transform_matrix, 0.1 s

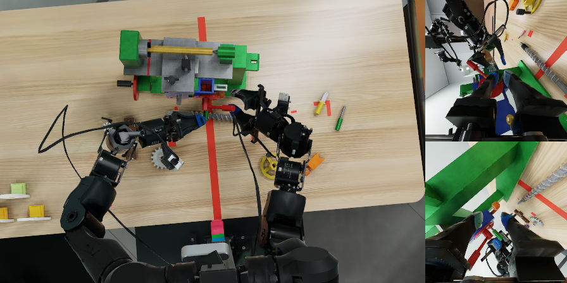R 383 -63 135, 61 65 -46, -67 11 -73, 35. L 334 12 163, 16 -94 -31, -5 31 -95, 10. Camera 175 0 1470, 8 -1 -100, -9 -100 0
right matrix: 0.424 -0.674 0.605 0.383 -0.752 0.111 0.650 -0.063 -0.505 -0.731 -0.460 0.135; gripper: 0.035
left matrix: -0.985 -0.048 0.163 0.334 -0.170 0.310 -0.935 0.012 -0.006 -0.949 -0.314 0.163; gripper: 0.010

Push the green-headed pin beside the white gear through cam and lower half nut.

right matrix: 0.410 -0.682 0.606 0.378 -0.758 0.114 0.642 -0.070 -0.507 -0.722 -0.470 0.138; gripper: 0.036
left matrix: -0.985 -0.047 0.164 0.334 -0.170 0.309 -0.936 0.012 -0.007 -0.950 -0.313 0.163; gripper: 0.000
